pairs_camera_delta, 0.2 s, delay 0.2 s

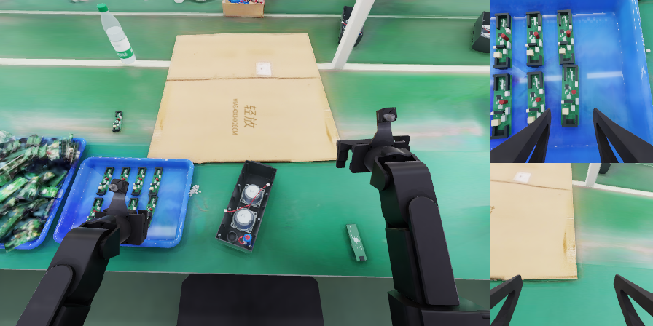R 282 -50 532, 5 -45 89, 99 -7 -9, 99. L -264 133 548, 3 -6 100, 100 7 -3, 46. Base. Camera 598, 0 -50 -87

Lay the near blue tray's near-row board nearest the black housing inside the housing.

R: position x=+0 y=+0 z=+0 rotation rx=+0.0 ry=-0.1 rz=-0.1 | L: position x=-2 y=+7 z=+7 rotation rx=-1.2 ry=-0.2 rz=+0.0 grip=+1 | base forward=+0 left=+0 turn_left=+0.0
